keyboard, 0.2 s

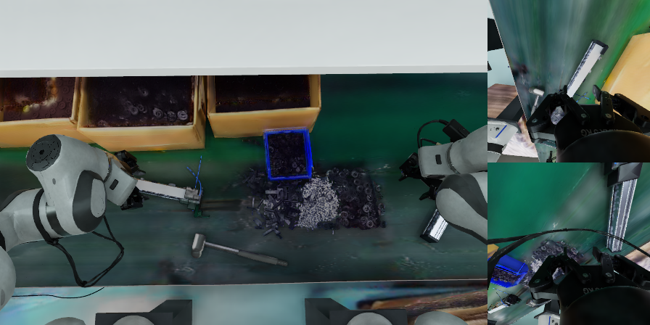R 435 959 152, -12 99 -11, 69 0 -72, 65. L -257 947 153, 24 97 -1, -20 6 98, 63. Camera 1059, 0 98 22, 100 0 0

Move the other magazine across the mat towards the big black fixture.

R> d28 f2 w1 q2 L> d7 f5 i1 e4 x1
